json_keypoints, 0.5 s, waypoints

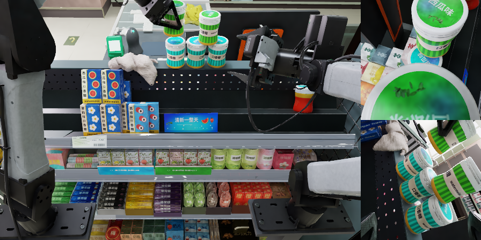R 295 -162 233, 59 79 -19, 56 -23 80, 84. L 389 -8 282, 22 -65 -72, -95 -30 -2, 50. Camera -244 -3 551, 71 -3 -70, -3 -100 1
{"right": {"points": [224.8, -256.5, 255.9, 266.1, -150.2, 191.8, 324.5, -174.0, 274.6]}, "left": {"points": [362.4, 70.7, 368.5, 355.5, -18.2, 281.0, 421.9, 2.7, 282.3]}}

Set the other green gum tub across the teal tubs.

{"right": {"points": [213.4, -297.5, 246.2, 261.3, -199.9, 173.9, 333.6, -249.9, 227.5]}, "left": {"points": [363.5, 74.3, 367.9, 361.0, -14.6, 282.0, 417.6, 4.1, 281.6]}}
